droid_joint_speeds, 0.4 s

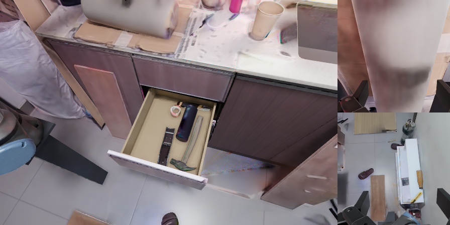R joints -50 -66 -48 -135 72 36, 264 -330 1011, 47 -1 -88, -1 -100 0, 88. L joints -24 -108 -77 -94 112 63, 266 784 566, -41 0 -91, 0 -100 0, 87. Camera 610 197 898, -19 46 -87, 95 30 -5

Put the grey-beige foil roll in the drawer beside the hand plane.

[0.00, 0.00, 0.00, 0.00, 0.00, 0.00, 0.00, 0.04, 0.02, -0.17, 0.16, 0.01, 0.04, 0.00]
